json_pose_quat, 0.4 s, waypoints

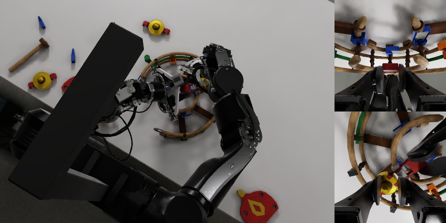R 365 -29 83, 1 0 -100, -22 98 0, 29. L 322 13 71, 61 -48 -63, 61 79 -1, 27. Camera 38 -107 1193, 18 11 -98, 53 -85 0
{"right": {"position": [0.365, -0.029, 0.083], "rotation": [0.005, -0.110, 0.994, 0.000], "gripper": 0.029}, "left": {"position": [0.322, 0.013, 0.071], "rotation": [0.404, 0.290, 0.856, -0.143], "gripper": 0.027}}

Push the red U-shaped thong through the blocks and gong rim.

{"right": {"position": [0.369, -0.031, 0.098], "rotation": [0.016, -0.108, 0.994, -0.007]}, "left": {"position": [0.323, 0.011, 0.073], "rotation": [0.405, 0.290, 0.855, -0.144], "gripper": 0.000}}
